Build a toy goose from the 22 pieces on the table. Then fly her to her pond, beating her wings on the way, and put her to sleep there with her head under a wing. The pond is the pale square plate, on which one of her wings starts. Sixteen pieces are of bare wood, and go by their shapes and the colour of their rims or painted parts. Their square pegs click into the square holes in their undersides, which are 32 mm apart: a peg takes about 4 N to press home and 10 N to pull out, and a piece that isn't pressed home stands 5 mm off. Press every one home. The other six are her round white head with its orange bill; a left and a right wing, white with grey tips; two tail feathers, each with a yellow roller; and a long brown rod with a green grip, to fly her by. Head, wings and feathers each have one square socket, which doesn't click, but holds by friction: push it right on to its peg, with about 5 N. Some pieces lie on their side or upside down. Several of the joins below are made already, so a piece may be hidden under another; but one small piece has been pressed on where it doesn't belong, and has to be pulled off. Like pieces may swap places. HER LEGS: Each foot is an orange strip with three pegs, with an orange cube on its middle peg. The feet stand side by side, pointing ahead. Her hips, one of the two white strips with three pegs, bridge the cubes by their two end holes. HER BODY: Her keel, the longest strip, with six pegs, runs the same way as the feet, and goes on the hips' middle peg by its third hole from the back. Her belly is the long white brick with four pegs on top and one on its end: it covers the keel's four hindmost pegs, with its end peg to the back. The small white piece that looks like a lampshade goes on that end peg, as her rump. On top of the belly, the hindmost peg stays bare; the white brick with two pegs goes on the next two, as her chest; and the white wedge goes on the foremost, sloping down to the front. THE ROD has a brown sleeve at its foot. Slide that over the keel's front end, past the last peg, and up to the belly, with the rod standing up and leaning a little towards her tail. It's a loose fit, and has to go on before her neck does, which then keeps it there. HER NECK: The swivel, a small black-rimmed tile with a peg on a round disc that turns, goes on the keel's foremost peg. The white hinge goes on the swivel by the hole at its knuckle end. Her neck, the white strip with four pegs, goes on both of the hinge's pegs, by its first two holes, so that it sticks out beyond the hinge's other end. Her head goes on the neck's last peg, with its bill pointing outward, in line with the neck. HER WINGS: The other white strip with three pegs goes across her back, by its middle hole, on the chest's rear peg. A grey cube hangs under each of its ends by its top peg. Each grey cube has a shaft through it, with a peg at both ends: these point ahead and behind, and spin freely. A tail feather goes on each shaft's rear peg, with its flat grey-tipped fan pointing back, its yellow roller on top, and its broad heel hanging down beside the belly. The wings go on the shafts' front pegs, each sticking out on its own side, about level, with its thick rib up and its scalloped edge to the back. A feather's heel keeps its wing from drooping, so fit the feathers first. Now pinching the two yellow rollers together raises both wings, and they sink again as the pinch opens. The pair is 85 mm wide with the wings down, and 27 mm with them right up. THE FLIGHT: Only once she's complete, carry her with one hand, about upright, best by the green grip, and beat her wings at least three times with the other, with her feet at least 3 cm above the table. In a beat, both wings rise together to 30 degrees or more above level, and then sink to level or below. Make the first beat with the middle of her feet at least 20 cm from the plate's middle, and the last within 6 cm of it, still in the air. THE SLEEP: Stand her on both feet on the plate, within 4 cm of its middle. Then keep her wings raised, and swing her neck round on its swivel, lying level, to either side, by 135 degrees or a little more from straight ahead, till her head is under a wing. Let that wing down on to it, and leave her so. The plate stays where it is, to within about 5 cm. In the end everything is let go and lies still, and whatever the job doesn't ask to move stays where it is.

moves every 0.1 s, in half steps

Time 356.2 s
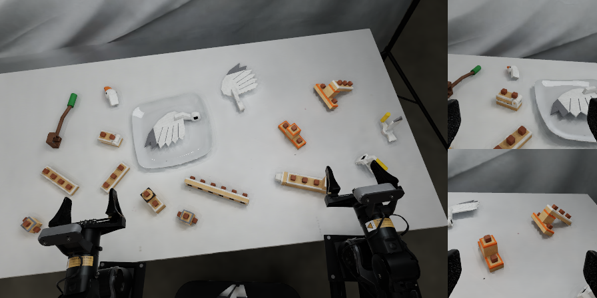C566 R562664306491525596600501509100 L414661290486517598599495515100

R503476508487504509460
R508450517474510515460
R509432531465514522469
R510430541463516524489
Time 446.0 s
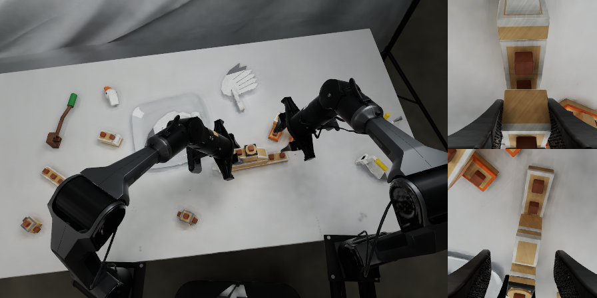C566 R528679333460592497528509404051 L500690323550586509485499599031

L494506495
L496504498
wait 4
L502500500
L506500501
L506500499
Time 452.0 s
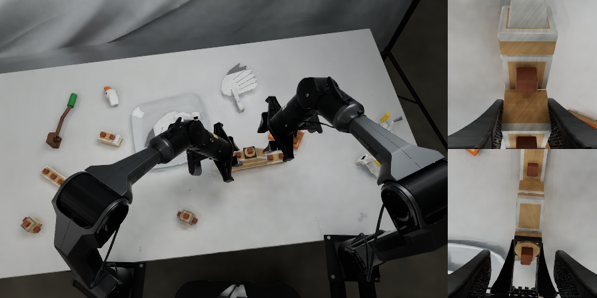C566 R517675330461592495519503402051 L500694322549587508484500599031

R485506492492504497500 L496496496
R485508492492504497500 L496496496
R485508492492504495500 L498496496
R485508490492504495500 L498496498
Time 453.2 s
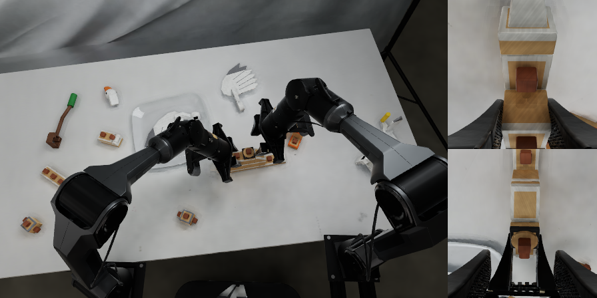C566 R513675328462592492515498401051 L499694322548587507484501599031

R500504498
hold
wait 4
R490516497
R482530496498500502500
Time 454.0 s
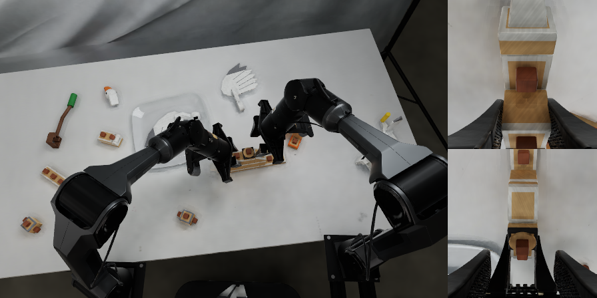C566 R512676328463592491516497401051 L499694322548587507484501599031

R484528496
R486532499
R486532500
R484532500
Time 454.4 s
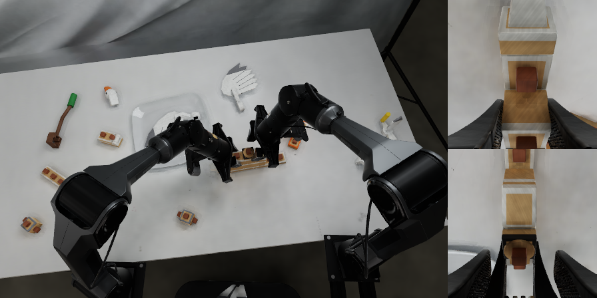C566 R510681327463592490515495401051 L499694322548587507484501599031

R488524501
R490520501
R492520501
R492520501
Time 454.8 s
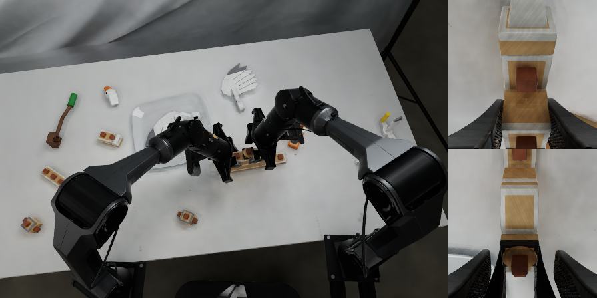C566 R509684327463592490515495401051 L499694322548587507484501599031

R492522501
R492522499
R494518499
R496512502
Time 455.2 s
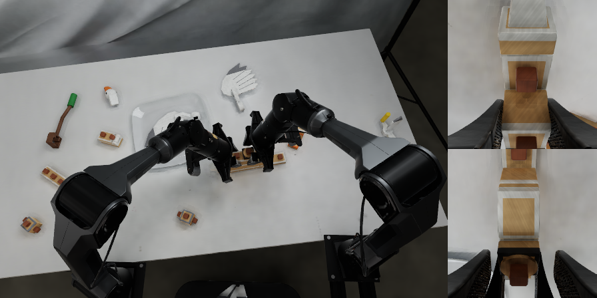C566 R508686326463592490515495401051 L499694322548587507484501599031

R498508502
R498506502
R498504502
R498504502502500500460
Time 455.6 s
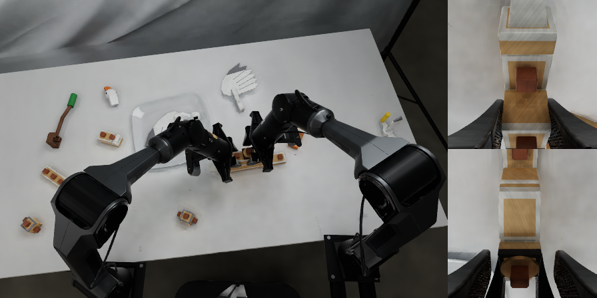C566 R507687327463592490515495401044 L499694322548587507484501599031

R498504500502500500460
R500504500502500500462
R500502498500500500470
R500502498500500500470
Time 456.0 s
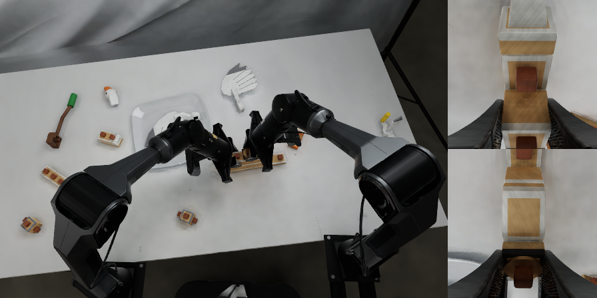C566 R507687327462592491515496401030 L499694322548587506485501599031

R500502498500500500470
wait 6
R500500500 L489526487493502505490
R500498502 L481550472489506513490
L477562467486508515490
R495486506504502502490 L468576460482508518490
R491474509505502507490 L461592450478508522490
R486462517509504511490 L461590450478508522490
R484450522513506513490 L463586452478508522490
R479438524512506515490 L463586452480508522490
R477428528514506518490 L463586452478508522490
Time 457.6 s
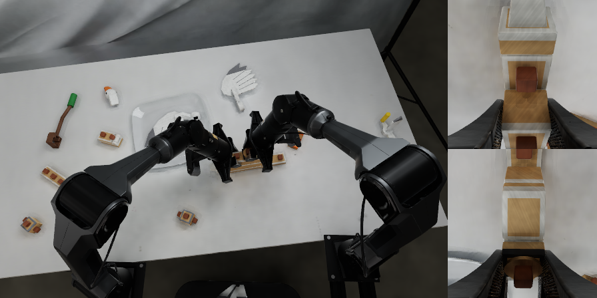C566 R507687327462592492515497401030 L499694322548588506485501599031

R477428526514506518490 L463586452478508522490
R479426526514506516490 L463586452478508520490
R482428522513504513490 L463586452478508520490
R484432520511504511490 L463586452478508520490
R490438517507502509490 L463586452480508520490
R495446513506502505490 L463586452480508520490
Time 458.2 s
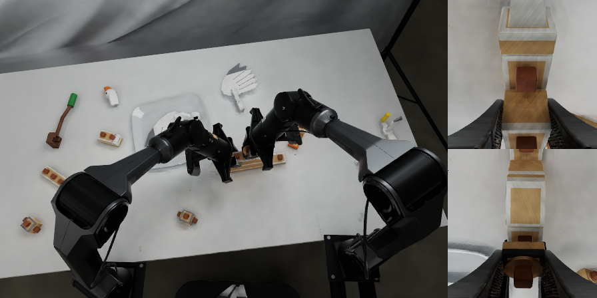C566 R507682328460591493515499401030 L499694322548588506485501599031

R499466508502502502490 L472568463482506516490
R506484501498502498490 L479554472487506513490
R508486499 L483546474489504511490
R508488501498500496490 L484540478491504509490
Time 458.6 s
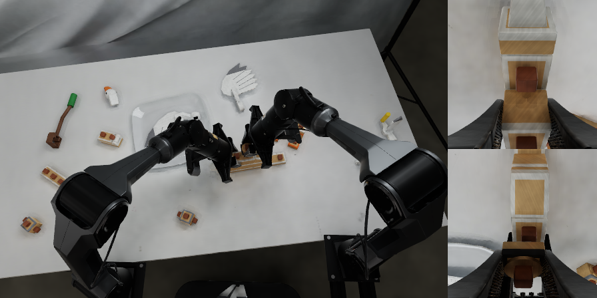C566 R506681328460591493513499401030 L499694322548588506485501599031

R508488501 L488536481491504507490
R506488501 L490532483493504507490
R506488503498498498490 L492528485493502505490
R506488501 L493524487495502506490
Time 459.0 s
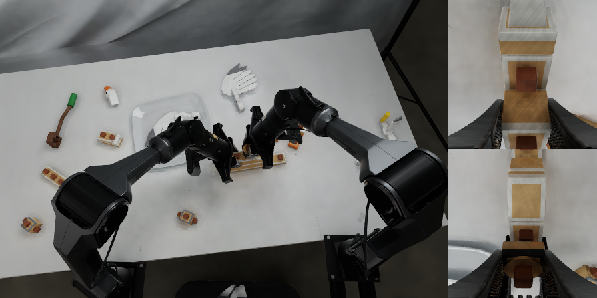C566 R507682327461592492514498401030 L499694322548588506485501599031

R506488501 L495520491498502504490
R506490503 L497514494
R506490505 L497514492
R506490505 L497514492
R506490505 L497514494
R504490504 L497514494
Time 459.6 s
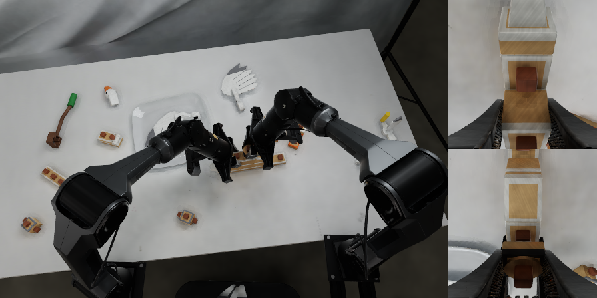C566 R507682327461592491514497401030 L499694322548588506485501599031

R502490502 L497514492
R502490504 L497514494
R502494504 L497514494
R502494504 L497514494
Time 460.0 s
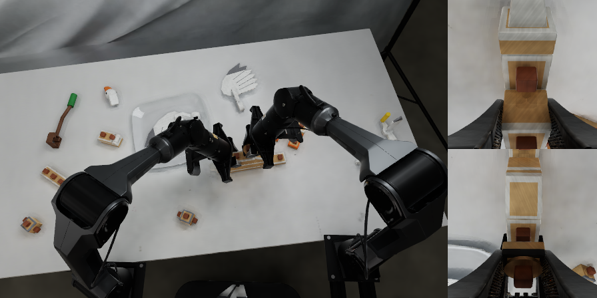C566 R507681327462592491515497401030 L499694322547588506485501599031

R502496502 L499512494
L499512494
L499512494
L499510494
L496506498500500500490
L494500503
L496502504500500502522
L494502501500500502522
L496502502500500500518
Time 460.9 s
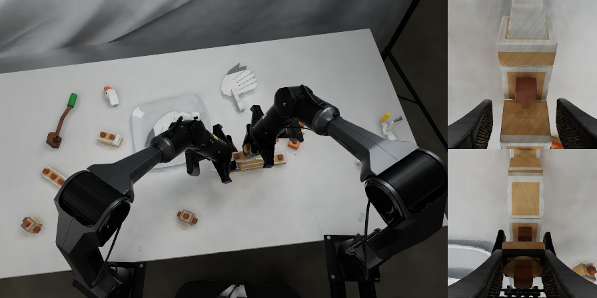C566 R507680327462592492515497401030 L498696322546589505485502599050

L500492502
L500488504
L500486504
L500488502
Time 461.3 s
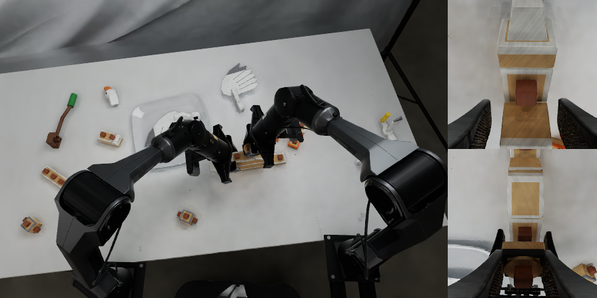C566 R507680327462592492515497401030 L498696321546589505486502599052

R490492485504496502490 L488462499
R479484472508490505490 L474436497
R481488474506490505490 L474442497
R474486463507488507490 L455450503500496502505
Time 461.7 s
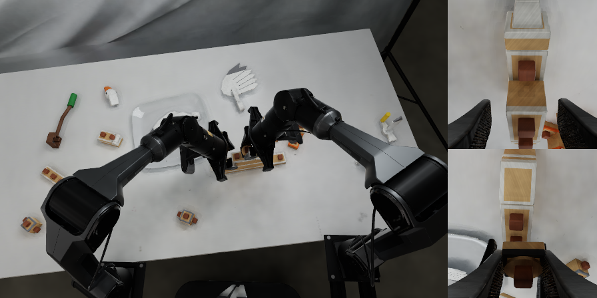C566 R506678324461592492518500402030 L495689321547588505486502599053

R469480454511486509490 L441456510502494502505
R467478452511486509490 L436458511502494502500
R463480448513484511490 L428474516502490502500
R460486443511482511490 L421492522500488502500
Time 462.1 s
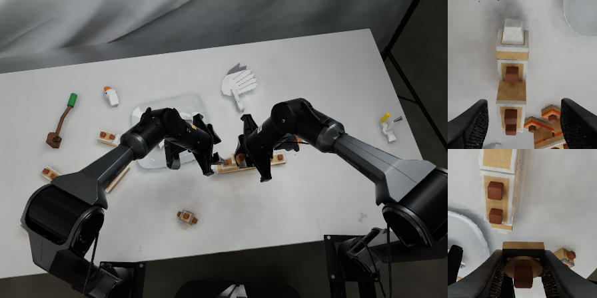C566 R501673317457590494526506404030 L486683324547588508480502598056

R458488437511480513490 L413504525500486502500
R454504439507480509490 L409506522502484502500
R454522441504480504490 L410506518502484500500
R452536443500480502490 L412504517502482498500
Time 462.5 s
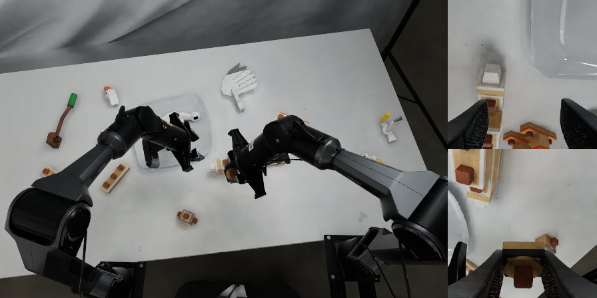C566 R495673307455589492537511408030 L471684327545589511472502596056

R466530462500486502490 L442500514502488498500
R469544469496488498490 L440500512502486498500
R469556469495488493490 L433502509502486498500
R464566464493486491490 L417504509504482498500
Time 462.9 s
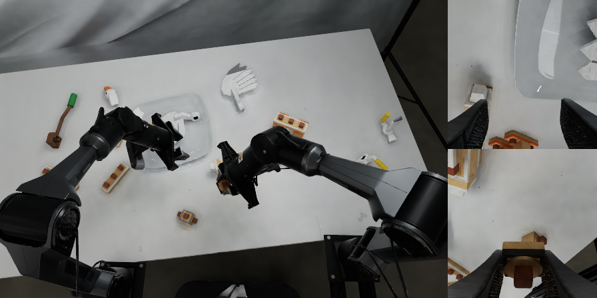C566 R490679301457589487544508410030 L460685328545588514464503593056

R473550473495490493490 L439502508504486500500
R475552473497490494490 L439502504504486500500
R473558471497490494490 L432502501504484500500
R470568465495488491490 L416504499504480500500
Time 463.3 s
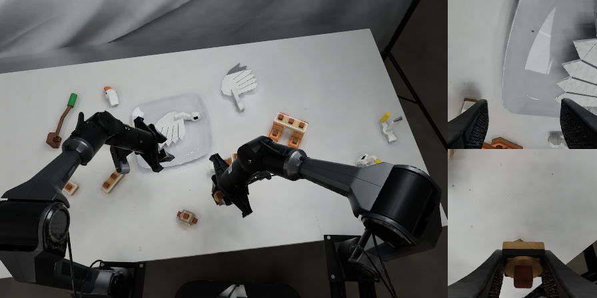C566 R486687296462591482549503413030 L449686328544588517457504590056

R477552473495492493490 L438502501504486500500
R483554474495492493490 L438502497504486500500
R483558474496492496490 L430504493504482498500
R481568470497492494490 L417506487504478498500
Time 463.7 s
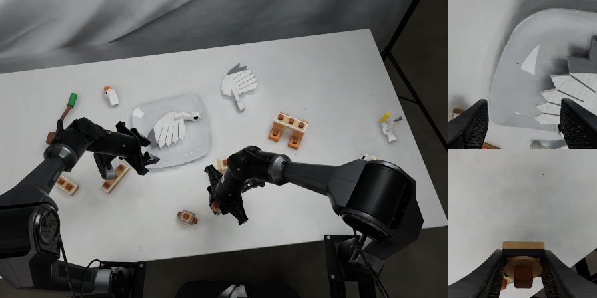C566 R484695292467592478553498415030 L438687326543588521449504586056

R484554476498494496490 L439504491504484500500
R494550485 L441504488506484501500
R497550494 L433504483506482501500
R500556496 L420508475504478500500
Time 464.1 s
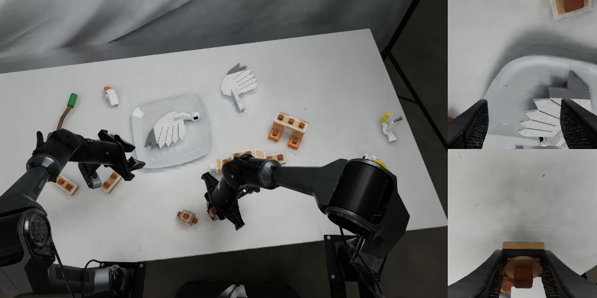C566 R482702290469592477555497417030 L428689323541587526441504581056

R500546496 L439504485504484502500
R500530496 L442506480504482502500
R500518496 L437506471504480502500
R502514496 L426510462504476500500
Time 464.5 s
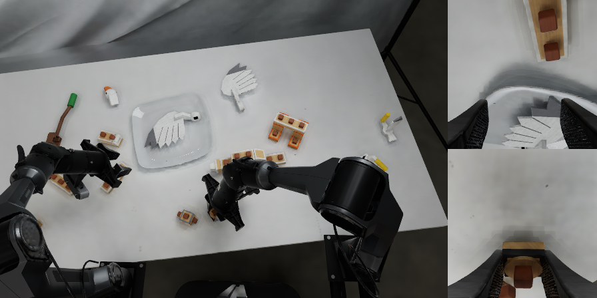C566 R482705290469592477555498417030 L418690318538587531433503574056

R503514494 L444506474504482502500
R503514494 L451506473506484503500
R502512496 L453506471506482503500
R500508496 L453508467504482502500
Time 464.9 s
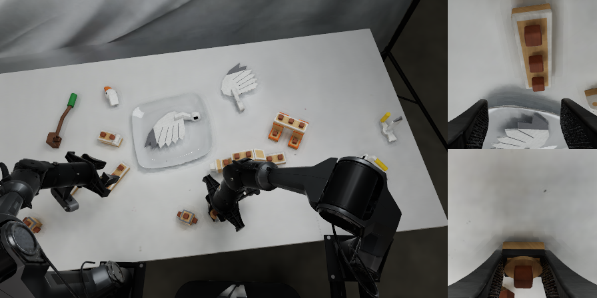C566 R482706290469592477555497416030 L410691313535587535426502567056

R500504498 L457506471504484502500
L464504478504486502500
L472504481504488502500
L478506484502490502500
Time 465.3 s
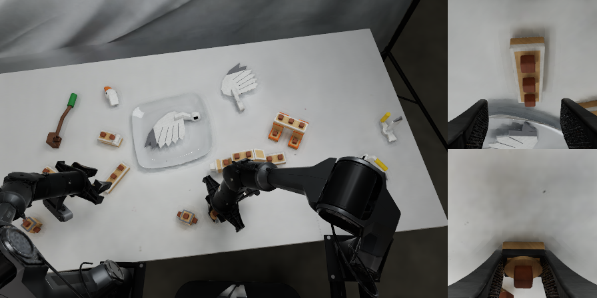C566 R482707290469592477555497416030 L405692309533586538422502562056

L481506486502490502500
L481504488502492502500
L481504488502492502500
L481504488502492502500
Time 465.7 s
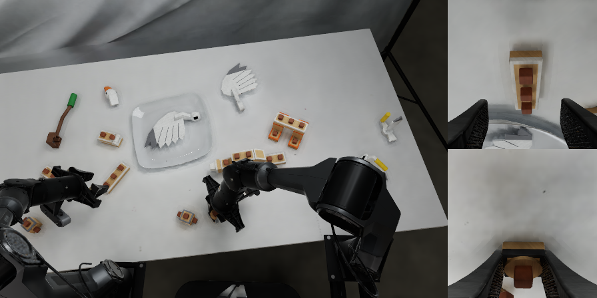C566 R482707290469592477555497416030 L403693307532586540420502560056

L485504488502492502500
L489502493502494502500
L492500497
L494500501
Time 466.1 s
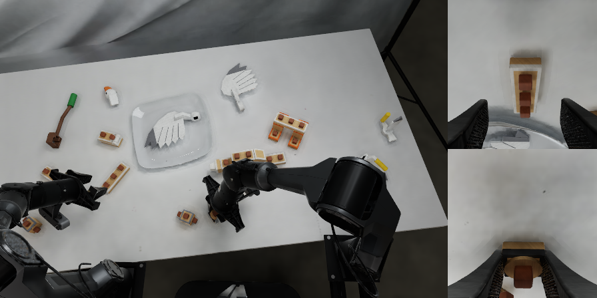C566 R482707290469592477555497416030 L402693306531586540419502558056

L494500501
L494500499
L494500499
L496500500
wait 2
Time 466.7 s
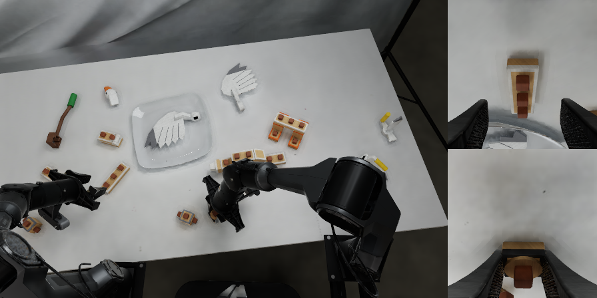C566 R482707290469592477555497416030 L401693306530586541418501557056

hold
hold
L509518511
L518534520500502500500
L516532518
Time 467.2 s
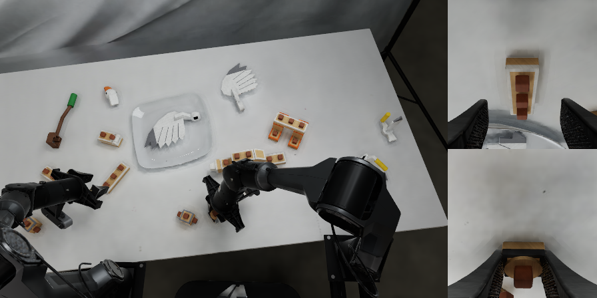C566 R482707290469592477555497416030 L402696307529586542418500557056

L518536518
L518536516
L518538516498504498500
L513530509
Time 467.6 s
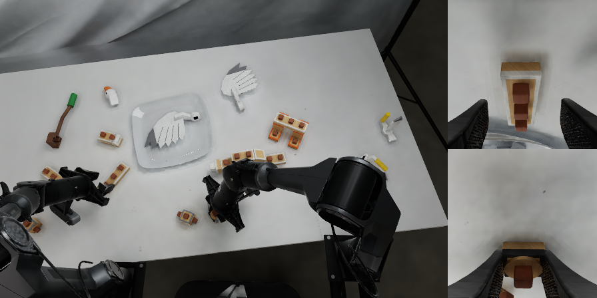C566 R482707290469592477555497416030 L404700310529586542418499557056

L511526507
L512524505
L512526505
L513526505
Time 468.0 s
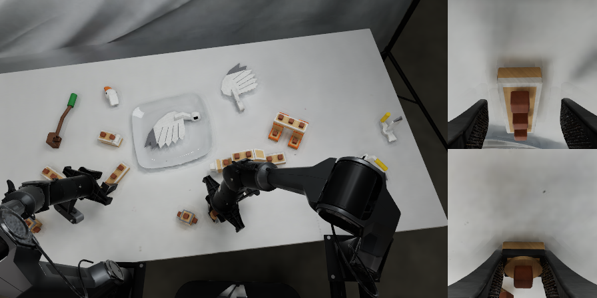C566 R482707290469592477555497416030 L404703311529586542418499557056

L512524505
L512524503
L512520501
L510516499
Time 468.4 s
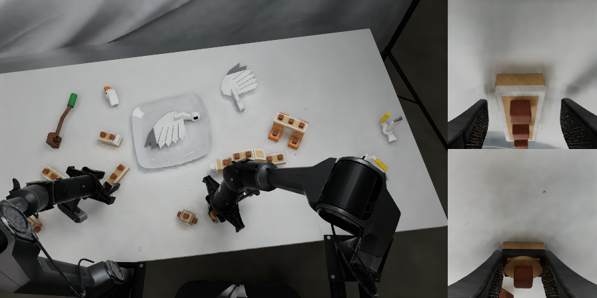C566 R482707290469592477555497416030 L405705312529586542418499557056

L508512499
L508510499
L508508499
L508508499496502498460
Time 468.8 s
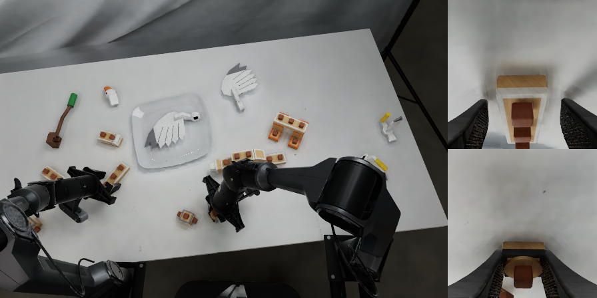C566 R482707290469592477555497416030 L406706312529586542418499558050

L506506499498500498460
L502504498498500500460
L500502500500500500470
L500502498500500500470
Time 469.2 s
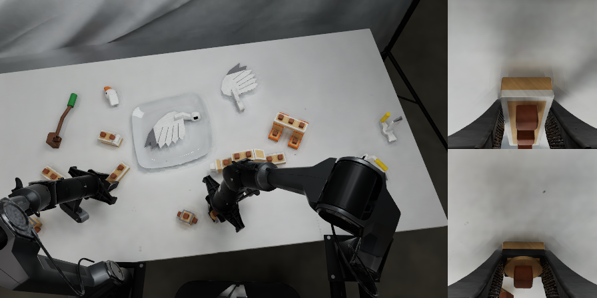C566 R482707290469592477555497416030 L406706312529586542418500558031

L500502498500500500470
hold
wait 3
L498480500
R500498500 L496460504
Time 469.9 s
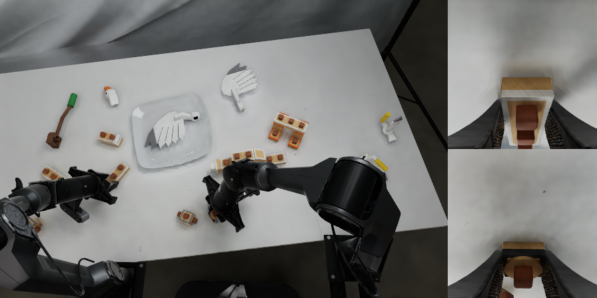C566 R482707290469592477555497416030 L406706312529586541418501557031

R500498500500500500521 L496438502502506502490
R500498500500500500521 L496420504507512507490
R507472509500500500518 L494432501510526515490
R516448516 L492450497510536519490
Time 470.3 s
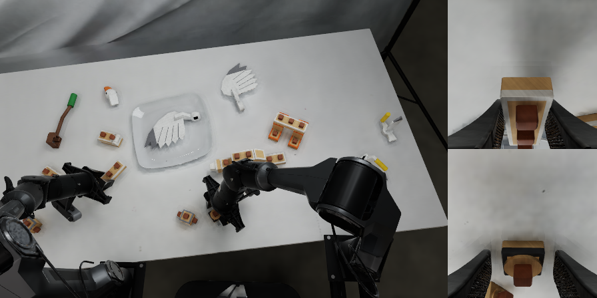C566 R483706290469592476555497417050 L406698311529587540422497563031

R522432518 L490464497512542523490
R522426520 L488466497511544525490
R514446516 L486468497513546526490
R507468509 L486466497511546525490
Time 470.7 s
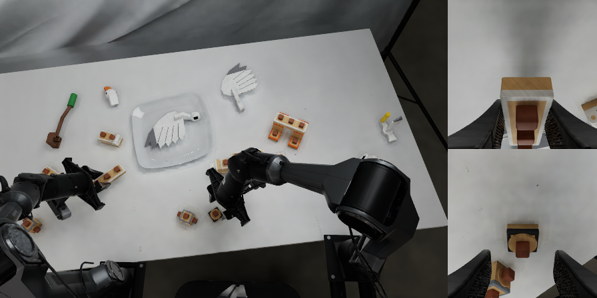C566 R486697292469592476555497417050 L405696309528589537439486578031

R503482506 L487468495511546525490
R501486506 L485466494511546527490
R499486506 L483468494511546527490
R499486506 L481468494509546527490
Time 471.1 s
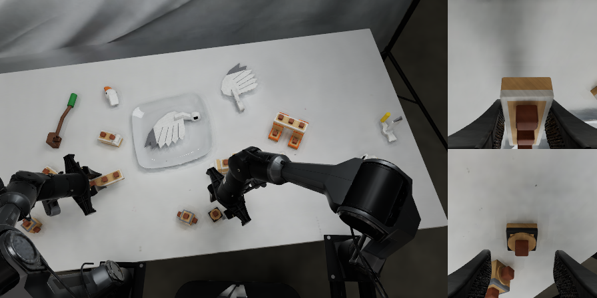C566 R486697292470592476555497417050 L403694307525591534462477590031

R499488506 L481468494509546527490
R500494504 L479466492509546527490
L479466492507546527490
L477466489507546527490
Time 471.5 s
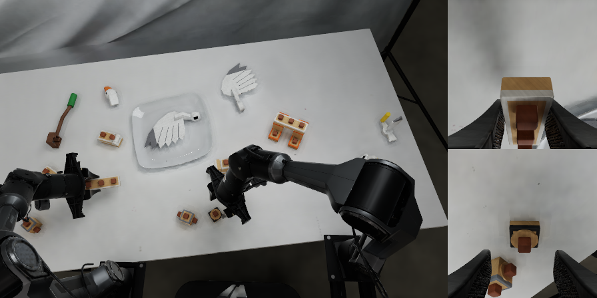C566 R486696293469592476555497417050 L401692305522593531488471595031

L475468489505546529490
L475470489505546529490
L473470489503546528490
L471470489503546526490
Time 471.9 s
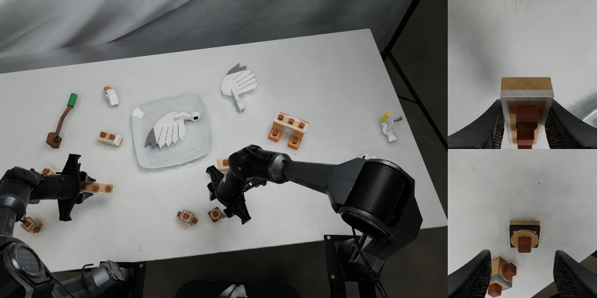C566 R486696293469592476555497417050 L398690302517595526515471594031

L469470489501546526490
L469472489501546526490
L469472489499542524490
L471474489500538522490
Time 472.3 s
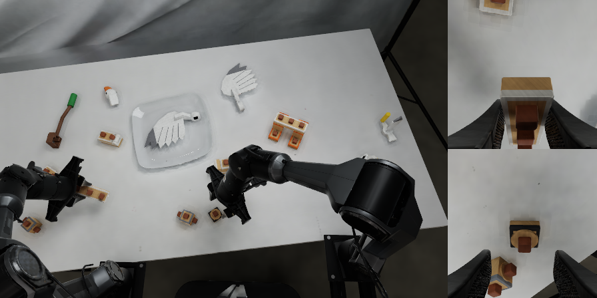C566 R486696293469592476555497417050 L395688300512597521541475588031

L473476491500532520490
L475478491498528518490
L473478493498528518490
L473478493498528516490
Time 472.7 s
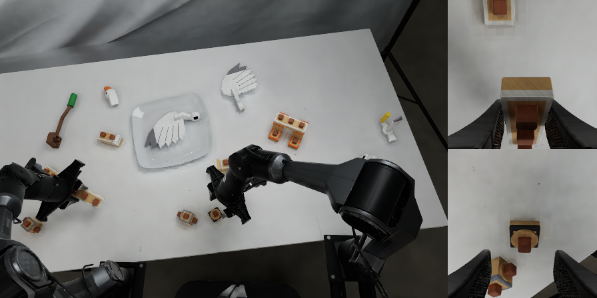C566 R486696293469592476555497417050 L392688298508598517556481581031

L476478495499522514490
L482480498501514510490
L486480500501506506490
L488482503501502506490
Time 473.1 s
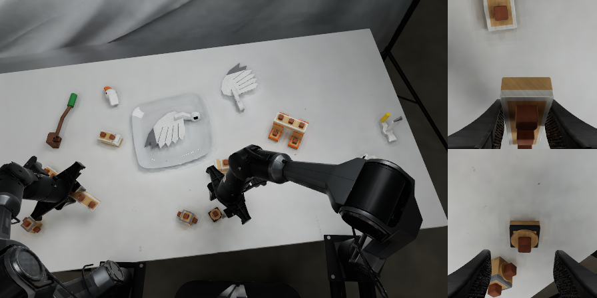C566 R486696293469592476555497417050 L391687298507599516562484576031

L488482503
L488482503
L492484503
L496488504
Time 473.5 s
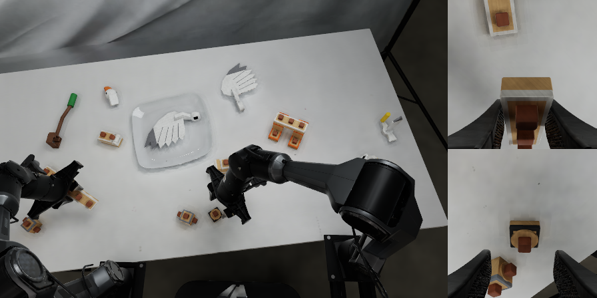C566 R486696293469592476555497417050 L390686298505599516563484576031

L498494502
hold
hold
L490498495497514506490
